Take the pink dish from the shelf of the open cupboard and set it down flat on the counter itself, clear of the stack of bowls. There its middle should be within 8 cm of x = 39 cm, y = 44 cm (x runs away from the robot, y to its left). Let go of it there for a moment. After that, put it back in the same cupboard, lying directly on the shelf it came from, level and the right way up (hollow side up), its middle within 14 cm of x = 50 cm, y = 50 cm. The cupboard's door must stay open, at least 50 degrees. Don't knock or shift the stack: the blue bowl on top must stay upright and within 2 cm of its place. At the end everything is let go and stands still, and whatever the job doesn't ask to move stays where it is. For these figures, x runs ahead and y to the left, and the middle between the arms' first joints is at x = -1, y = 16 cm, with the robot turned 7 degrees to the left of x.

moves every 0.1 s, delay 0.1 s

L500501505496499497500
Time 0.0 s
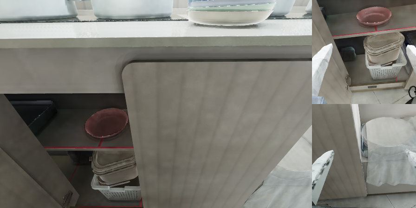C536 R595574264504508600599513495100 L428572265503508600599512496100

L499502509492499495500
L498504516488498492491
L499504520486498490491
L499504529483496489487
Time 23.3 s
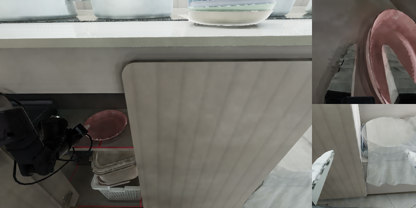C536 R595574264504508600599513495100 L419612360498542591577443528038

L498465461503500500531
L499459456503500499522
L499457458503499499531
L499459461503499500521
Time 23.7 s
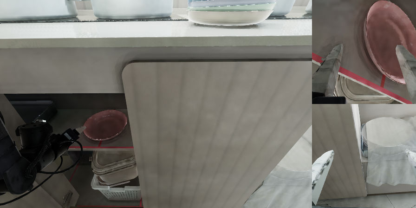C536 R595574264504508600599513495100 L420603345498543590577443528076

L499467471503500500516
L498475479503500500507
L498485489
L499492496
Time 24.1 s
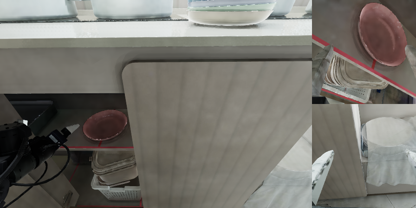C536 R595574264504508600599513495100 L420593335498541591578443528097

L499494500
L499493500
L499493500
L499493500
L499495500
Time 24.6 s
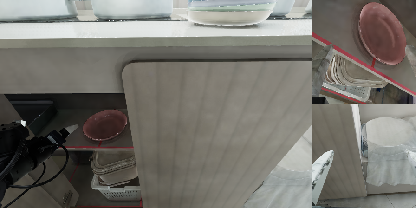C536 R595574264504508600599513495100 L420593334498541591578443527097

L499498500
hold
hold
hold
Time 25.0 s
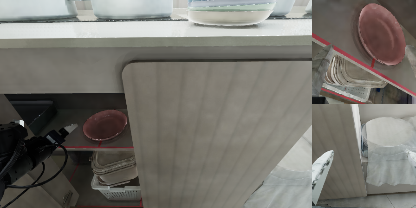C536 R595574264504508600599513495100 L420592334498541591577443527097

hold
hold
hold
hold
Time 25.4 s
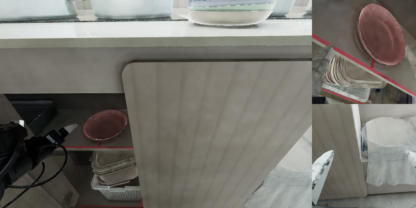C536 R595574264504508600599513495100 L420592334498540591577443527097

hold
hold
hold
hold
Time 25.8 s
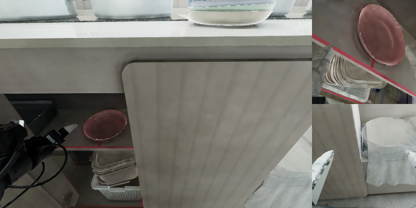C536 R595574264504508600599513495100 L420592334498540591577443527097

hold
hold
hold
hold
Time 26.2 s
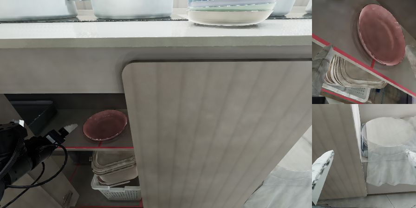C536 R595574264504508600599513495100 L420592334498540591577443527097

done
